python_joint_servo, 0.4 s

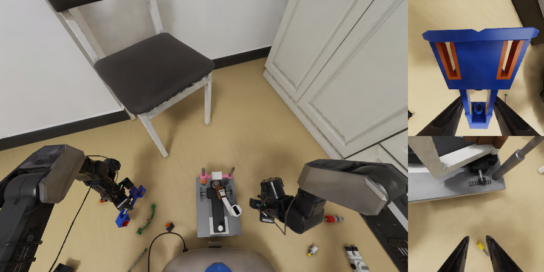R joints 22 148 -54 -50 -13 -67, 320 -190 134, 30 5 -95, 94 -15 29, 26. L joints 8 155 -99 23 -13 49, 314 363 113, -28 -20 -94, -59 -73 33, 39. Camera 230 40 823, 51 0 -86, -1 -100 0
right.servo_j([0.380, 2.579, -0.942, -0.869, -0.223, -1.163])
right.gripper.move(0.026)
left.servo_j([0.144, 2.709, -1.735, 0.410, -0.234, 0.860])
left.gripper.move(0.039)

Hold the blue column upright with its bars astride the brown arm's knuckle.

right.servo_j([0.368, 2.631, -1.095, -0.685, -0.360, -1.390])
right.gripper.move(0.032)
left.servo_j([0.132, 2.699, -1.739, 0.322, -0.427, 1.002])
left.gripper.move(0.021)
